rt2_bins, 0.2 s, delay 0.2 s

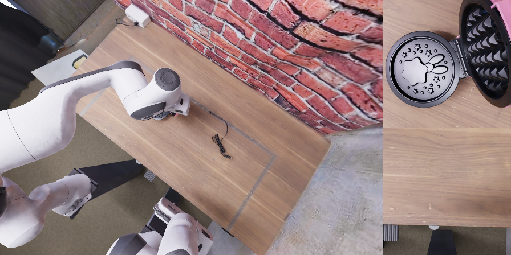R 324 -249 300, -1 -3 -100, 2 -100 3, 78. L 603 68 222, -13 15 -98, 37 -91 -18, 68. Camera 524 -136 899, 11 8 -99, 58 -81 0

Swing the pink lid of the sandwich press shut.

0 128 128 128 128 128 128 1 128 128 128 128 128 128 25
